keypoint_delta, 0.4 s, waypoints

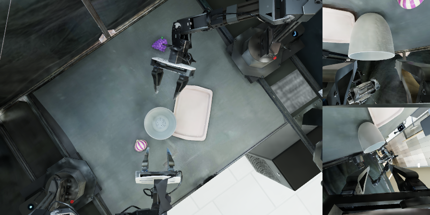R 13 811 107, -21 41 -89, 85 -37 -37, 61. L -15 864 -94, -4 58 81, -100 -3 -3, 61. Camera 1007, 0 100 7, 100 0 0

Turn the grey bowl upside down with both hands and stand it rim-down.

R452508489536506485560561542 L503501499503497504503496503
